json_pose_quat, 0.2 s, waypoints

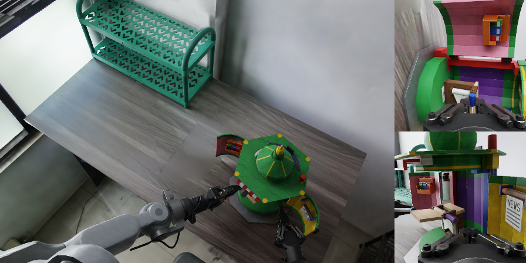R 462 4 102, 77 62 -14, 63 -78 0, 1. L 446 143 115, 84 -51 -17, 17 -5 98, 10. Camera 62 53 1073, 43 28 -86, 54 -84 0
{"right": {"position": [0.462, 0.004, 0.102], "rotation": [0.216, -0.712, -0.252, -0.619], "gripper": 0.001}, "left": {"position": [0.446, 0.143, 0.115], "rotation": [0.567, 0.658, 0.391, 0.303], "gripper": 0.010}}

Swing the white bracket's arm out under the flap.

{"right": {"position": [0.461, 0.004, 0.102], "rotation": [0.216, -0.712, -0.251, -0.619], "gripper": 0.002}, "left": {"position": [0.446, 0.143, 0.118], "rotation": [0.567, 0.658, 0.392, 0.304], "gripper": 0.000}}
